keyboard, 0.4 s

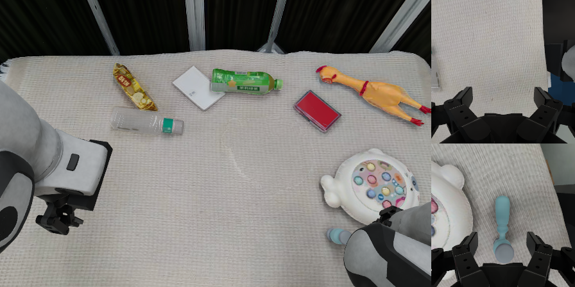R 352 748 67, 0 100 1, -41 1 -91, 66. L -234 543 128, -1 100 -3, -16 -3 -99, 85. Camera 854, -1 92 39, 100 1 0

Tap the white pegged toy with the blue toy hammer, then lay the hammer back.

R> d4 f34 s3 x10
